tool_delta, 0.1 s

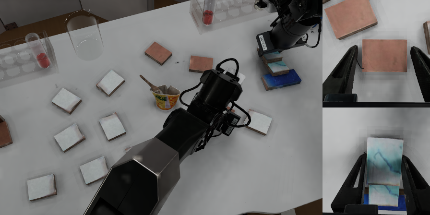R 271 718 507, -5 98 20, 97 0 24, 40. L 136 720 349, 38 76 52, 81 -1 -59, 68. Camera 741, 0 90 44, 100 0 0

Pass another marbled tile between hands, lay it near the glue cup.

R500500500500500500460 L498499501500499500499
